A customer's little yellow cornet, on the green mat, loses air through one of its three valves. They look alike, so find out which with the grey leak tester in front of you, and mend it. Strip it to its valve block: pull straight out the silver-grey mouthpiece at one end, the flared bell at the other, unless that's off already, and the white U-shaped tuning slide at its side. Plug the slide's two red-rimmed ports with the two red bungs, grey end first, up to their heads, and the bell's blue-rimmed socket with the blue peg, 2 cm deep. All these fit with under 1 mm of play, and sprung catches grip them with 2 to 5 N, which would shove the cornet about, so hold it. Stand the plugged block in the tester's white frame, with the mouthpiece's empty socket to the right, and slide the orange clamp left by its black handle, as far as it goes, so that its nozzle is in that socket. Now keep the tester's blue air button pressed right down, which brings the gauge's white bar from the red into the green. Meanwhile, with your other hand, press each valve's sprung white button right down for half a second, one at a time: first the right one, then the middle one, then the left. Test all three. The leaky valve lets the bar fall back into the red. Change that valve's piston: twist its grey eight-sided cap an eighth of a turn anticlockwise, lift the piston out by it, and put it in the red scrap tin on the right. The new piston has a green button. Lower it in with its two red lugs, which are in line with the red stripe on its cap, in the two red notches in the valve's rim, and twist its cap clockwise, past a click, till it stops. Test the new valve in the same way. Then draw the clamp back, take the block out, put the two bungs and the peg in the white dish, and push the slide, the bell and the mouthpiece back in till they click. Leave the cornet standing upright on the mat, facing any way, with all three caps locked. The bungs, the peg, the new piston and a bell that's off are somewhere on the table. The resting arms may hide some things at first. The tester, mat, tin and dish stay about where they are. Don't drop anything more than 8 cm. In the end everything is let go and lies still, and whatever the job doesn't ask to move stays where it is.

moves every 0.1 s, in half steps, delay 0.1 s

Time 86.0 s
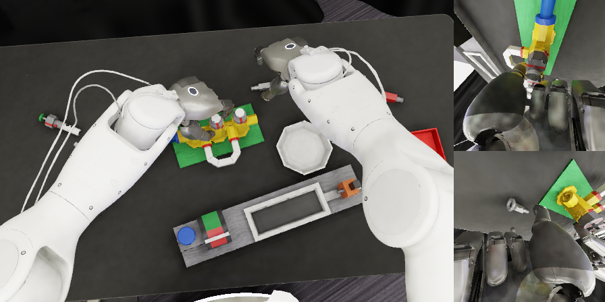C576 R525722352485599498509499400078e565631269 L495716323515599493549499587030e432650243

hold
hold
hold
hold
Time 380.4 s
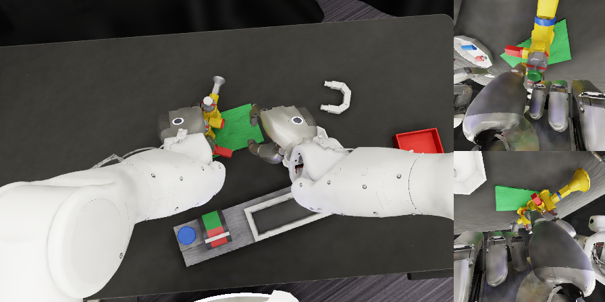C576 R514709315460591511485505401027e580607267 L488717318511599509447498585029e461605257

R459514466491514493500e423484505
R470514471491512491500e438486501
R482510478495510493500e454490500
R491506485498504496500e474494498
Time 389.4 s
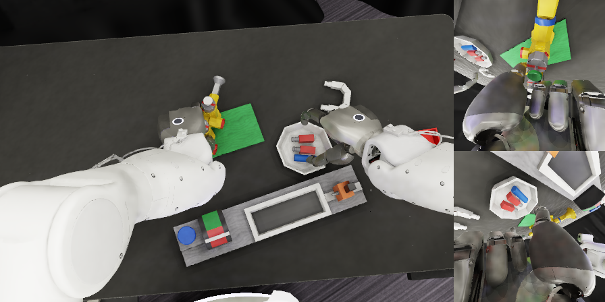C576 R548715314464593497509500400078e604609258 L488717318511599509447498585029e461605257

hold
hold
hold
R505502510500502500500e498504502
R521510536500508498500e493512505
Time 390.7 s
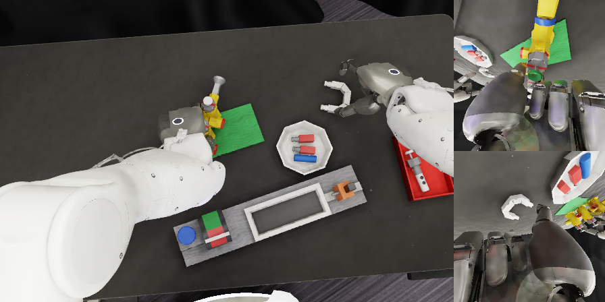C576 R569721345466594506483500401080e599623262 L488717318511599509447498585029e461605257

hold
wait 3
R498520500e494518501
R496556500e482552502
R494562495e480556502
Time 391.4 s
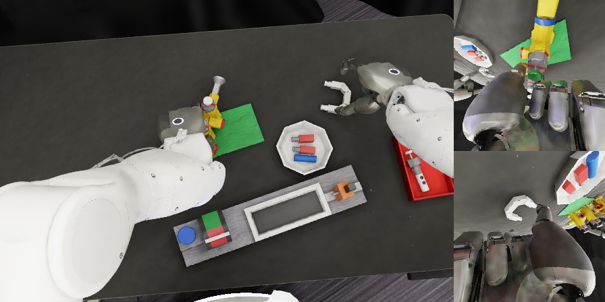C576 R569727345466594506482500402080e597627262 L488717318511599509447498585029e461605257

R496530496e490526501
R500504500
hold
hold
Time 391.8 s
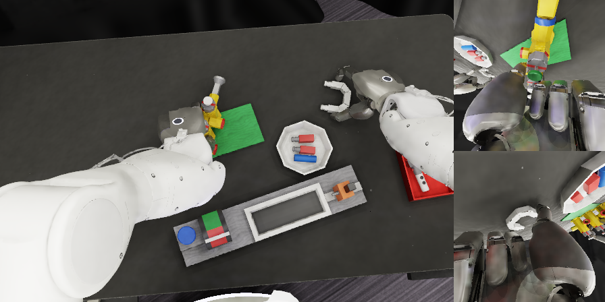C576 R569731344466594506483500402080e595632262 L488717318511599509447498585029e461605257

hold
R498502500
hold
R500502500
R500504500
R500504500
R500504500
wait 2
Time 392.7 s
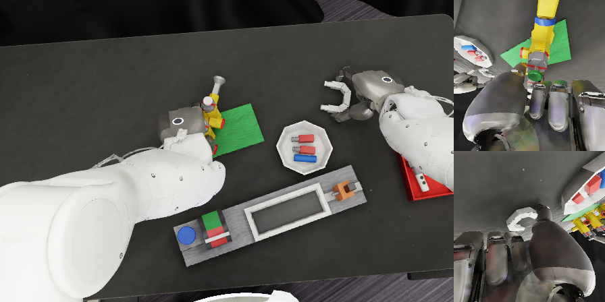C576 R569732344466594506483500402080e595633262 L488717318511599509447498585029e461605257

hold
hold
R500500500500500500460
R500500500500500500460
R500502500500500500460
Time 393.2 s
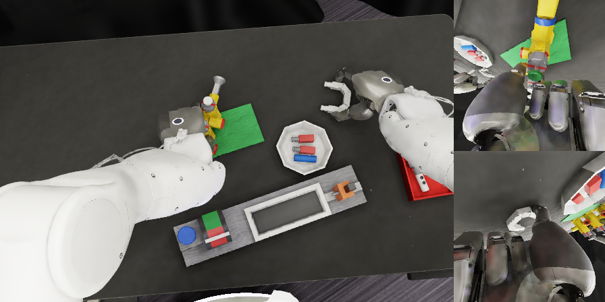C576 R569731344466594506483500402071e595633262 L488717318511599509447498585029e461605257

R500500500500500500460
R500500500500500500460
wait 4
R500470500
R500440500
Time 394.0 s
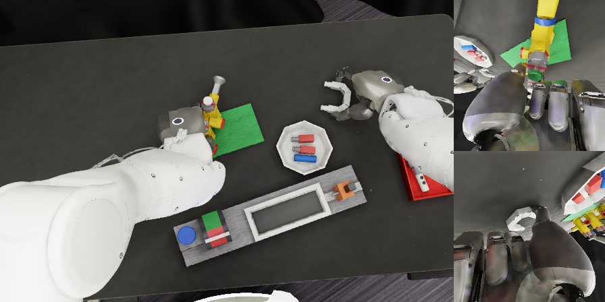C576 R568729344466594505483499401071e596631262 L488717318511599509447498585029e461605257

R504460504
R502492502
hold
hold
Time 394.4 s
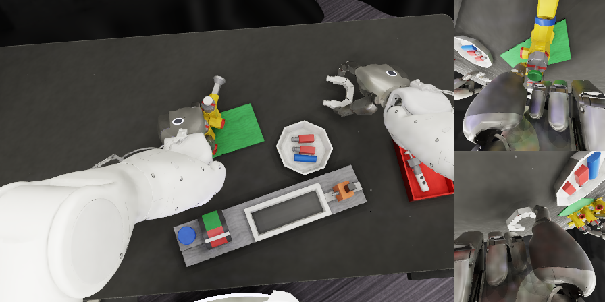C576 R569724344466594506483500401071e596626263 L488717318511599509447498585029e461605257

R480498498e494496503
R426494496502500504490e475488512
R365490486505498507490e450480524
R328488465503500506490e431470528
R321486438e417462527
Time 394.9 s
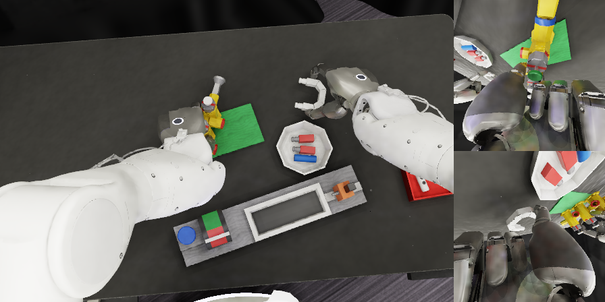C576 R542723340462592508482501402071e587622266 L488717318511599509447498585029e461605257

R339490416500504500490e412458520
R374494403496508498490e413458512
R414498402495508493490e421462505
R449500419497506492490e440470501
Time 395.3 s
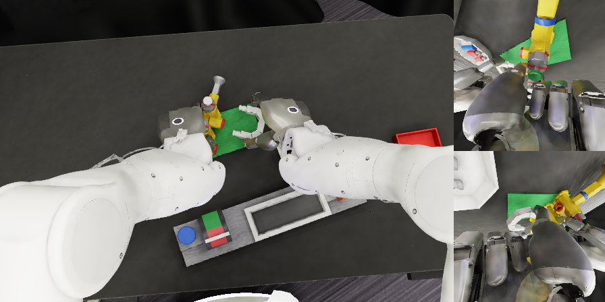C576 R514722319464593507477499403071e571614269 L488717318511599509447498585029e461605257

R476500452499504494490e464484499
R493500485e486494499
hold
hold
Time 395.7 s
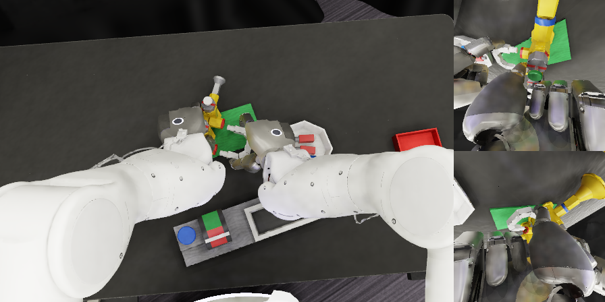C576 R512722313467594507475499403071e565611269 L488717318511599509447498585029e461605257

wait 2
R498498502
R495498506502500498490
R493498505
R496498504
R496500504
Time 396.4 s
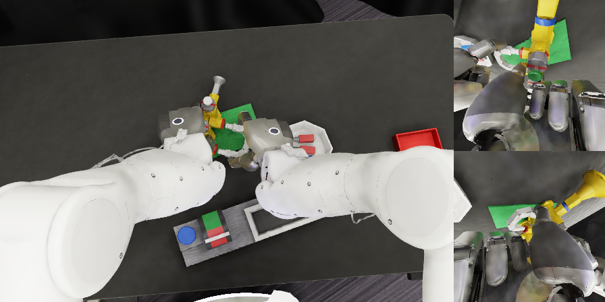C576 R511721314468594508475500403071e564611269 L488717318511599509447498585029e461605257

R494500503
R494502499
R492502499
R492500501
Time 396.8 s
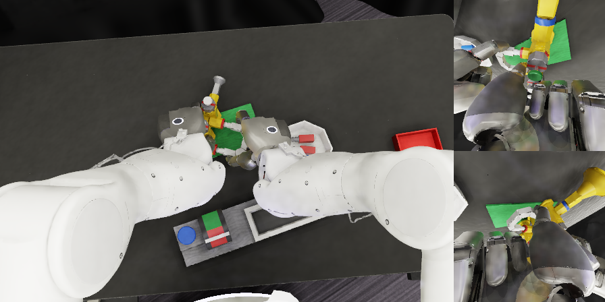C576 R509721315468594508475500403071e563611269 L488717318511599509447498585029e461605257

R494500501
R494500501
R492500501
R492500501
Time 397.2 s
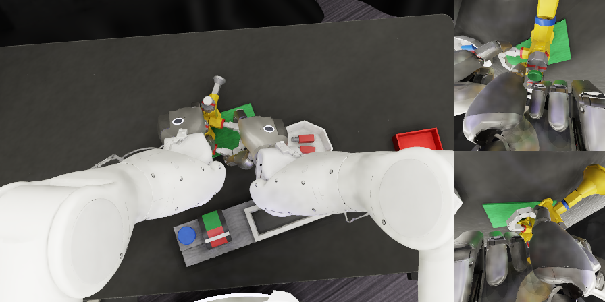C576 R508721315468594508475500403071e562611269 L488717318511599509447498585029e461605257

R492500501
R492500501
R494502501
R492500501
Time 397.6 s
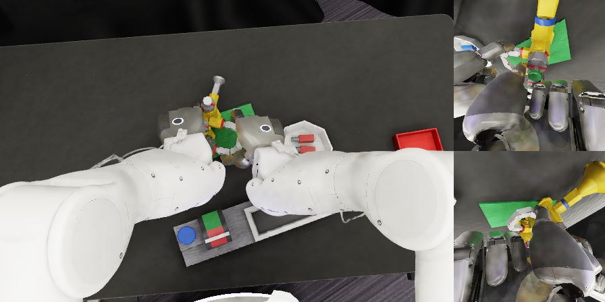C576 R506722316468594508475500403071e561612269 L488717319511599509447498585029e461605257

R492500501
R492500501
R492500501
R492500501
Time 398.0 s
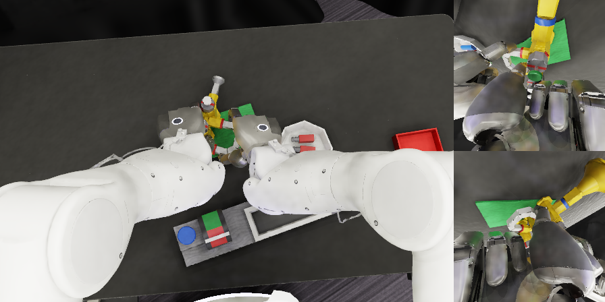C576 R505722316468594508475500403071e560612269 L487717319511599509447498584029e461605257

R492500501
R500500500
R500500500 L504500498
L504500498
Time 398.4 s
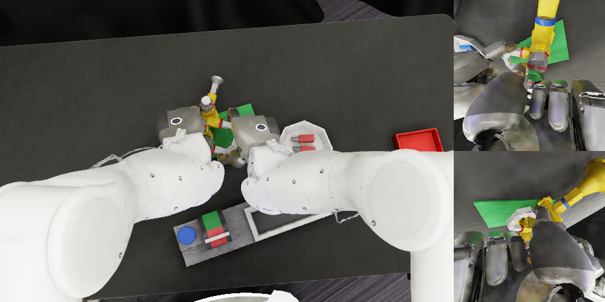C576 R505722316468594508475500403071e560613269 L487717319511599509446498584029e461605257

L504500498
L504500498
R500500500500500500516
R502500500500500500516
R502500500500500500513
hold
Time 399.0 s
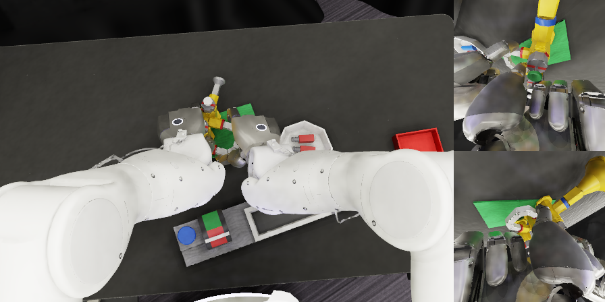C576 R505722316468594508475500403081e560611269 L488717318511599509447498585029e461605257

R506478499
R512456497
R514452497
R514452497
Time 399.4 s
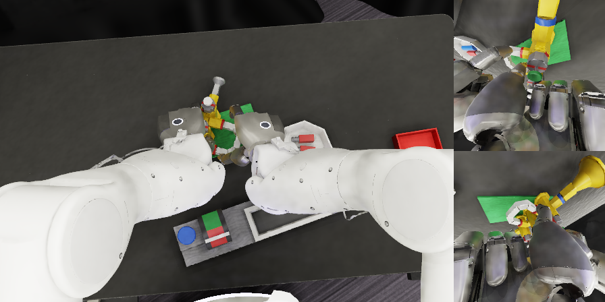C576 R507715315468594508475500403081e562607269 L488717318511599509447498585029e461605257

R508472499
R502494500
hold
hold
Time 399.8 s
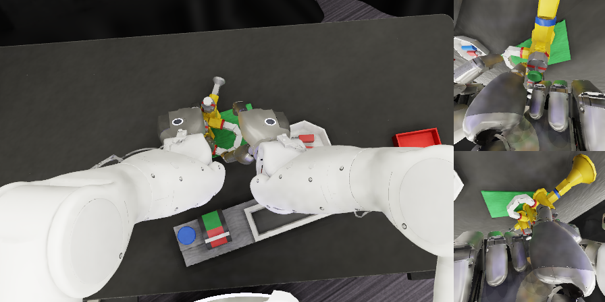C576 R508711315468594508475500403081e564600267 L488717318511599509447498585029e461605257

hold
R504488500500498498500e500486496
R514454503499494492500e501450486
R528420502497490486500e505416470
R536406497496490482500e508402459
R537416491497492484500e506414456
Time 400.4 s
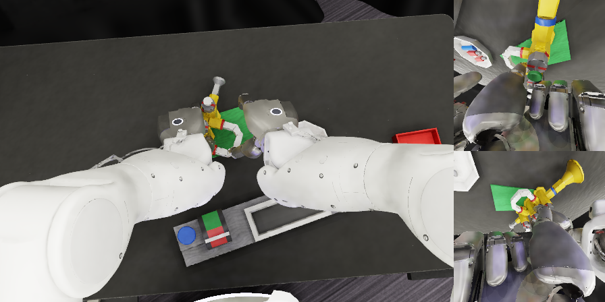C576 R512699315476597505480500402081e565590264 L488717318511599509447498585029e461605257

R525444492499496490500e505444468
R510478497e501480488
R502498500
hold
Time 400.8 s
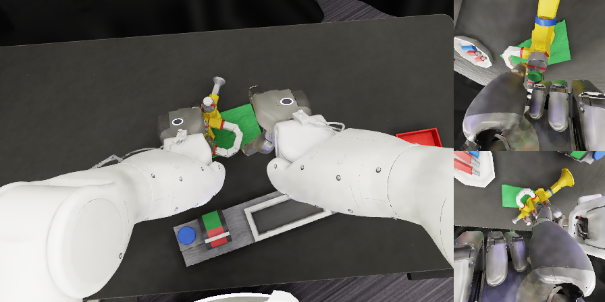C576 R517689314482598503483500402081e566579258 L488717318511599509447498585029e461605257

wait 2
L500496500
L500494500
L506496503500514500490
L510500505500526500490
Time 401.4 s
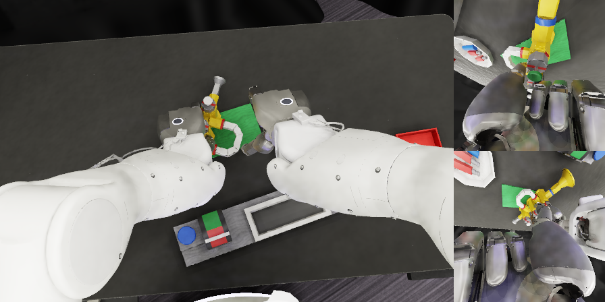C576 R517689314482598503483500402081e566580258 L489716318512599508451498587029e461604257

L506500505500518500490
L506500503500516500490
L508500503502522500490
L506500503502518500490e478506500
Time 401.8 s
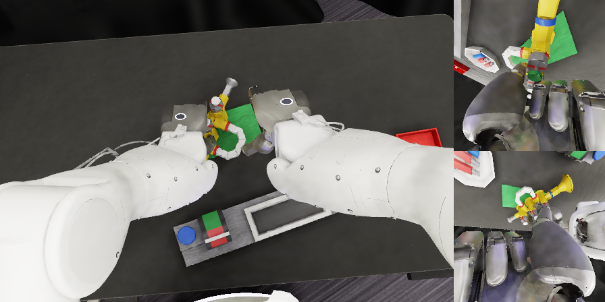C576 R517689314482598503483500402081e566580258 L490716319512599507466498594029e459604257

L506500505500516500490e474508502
L504500504500516498490
L508500503500518498490
L504502500500514500490
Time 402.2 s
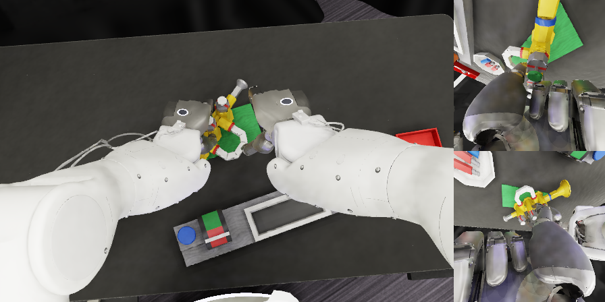C576 R517689314482598503483500402081e566580258 L492716321514599506479497598029e456606257

L506502501500514500490
L506500503500516500490e474512500
L506500503500516500490e468514499
L502502504500512500490
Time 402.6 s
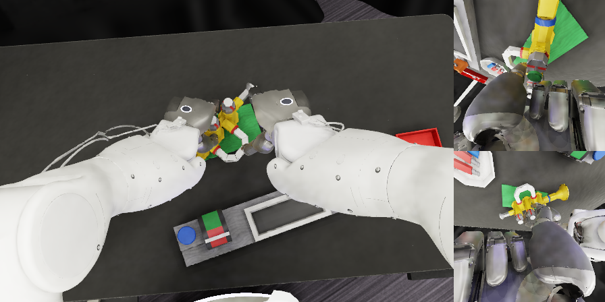C576 R517689314482598503483500402081e566580258 L493716321514599504490497599029e454607257

L506502503500514500490
L506500501500516500490
L508500501500518500490e478514498
L506502503500514500490e474516498
